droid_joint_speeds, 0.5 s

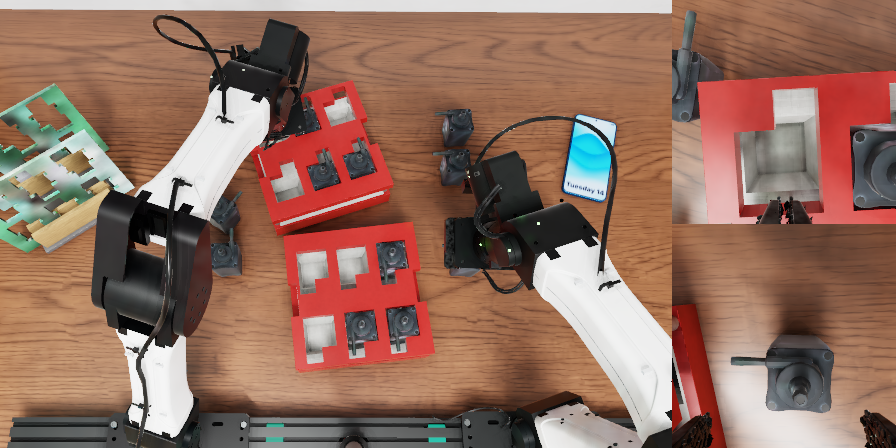R joints 18 77 52 -49 3 19, 264 -173 121, 26 2 -97, -2 -100 -3, 62. L joints -18 120 98 -49 -11 -29, 465 131 117, 37 9 -93, 22 -98 -1, 0. Camera 31 31 903, 32 0 -95, -1 -100 0

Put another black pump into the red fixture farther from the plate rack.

[0.00, -0.01, -0.01, 0.01, 0.00, 0.00, 0.34, 0.00, 0.00, 0.00, 0.00, 0.00, 0.00, 1.00]
